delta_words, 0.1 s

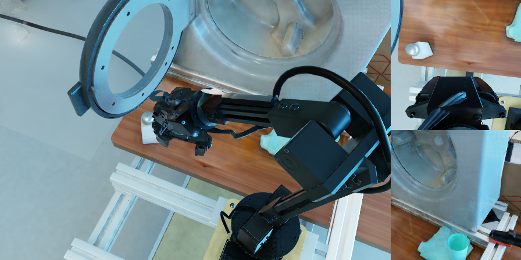R -18 595 335, 3 98 20, 96 2 -28, 50. Camera 709, 0 85 52, 100 -1 0

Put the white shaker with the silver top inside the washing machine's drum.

R left 15 down 10 away 4 tipaway 11 ccw 7 tipright 3
